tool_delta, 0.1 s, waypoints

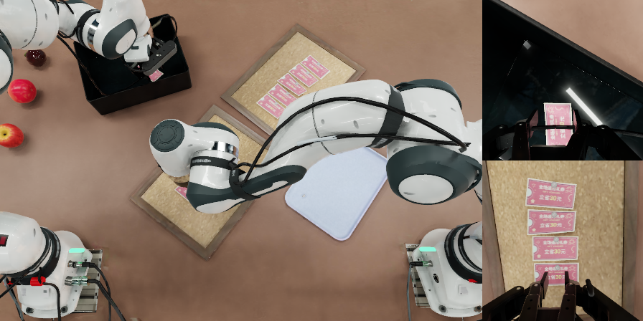R -151 981 277, 1 100 0, 76 -1 -65, 29. L -301 1013 677, 1 100 1, -67 1 -75, 59. Camera 1038, -1 94 34, 100 1 0

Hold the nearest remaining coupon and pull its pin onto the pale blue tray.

R500500500501500499499 L507507450500500500501
